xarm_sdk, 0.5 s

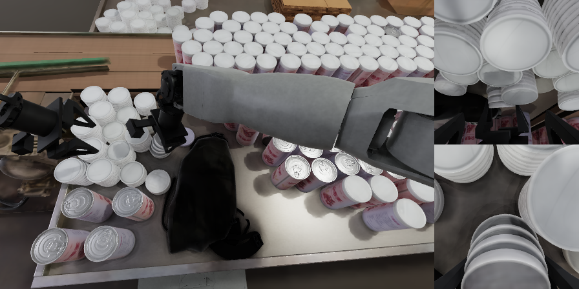R 541 49 32, -16 33 -93, 90 43 0, 64. L 510 202 125, 12 -46 -88, 97 25 0, 76. Camera 259 -60 550, 45 -9 -89, -8 -100 6
right.set_servo_cartesian([540.6, 49.3, 31.7, -179.9, -21.8, 115.6])
right.set_gripper_position(606)
left.set_servo_cartesian([510.5, 202.4, 124.8, 179.9, 28.1, 104.5])
left.set_gripper_position(717)

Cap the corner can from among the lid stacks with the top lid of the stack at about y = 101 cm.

right.set_servo_cartesian([540.2, 53.1, 31.3, -180.1, -21.3, 115.3])
right.set_gripper_position(572)
left.set_servo_cartesian([510.4, 202.5, 124.8, 179.9, 28.1, 104.5])
left.set_gripper_position(725)
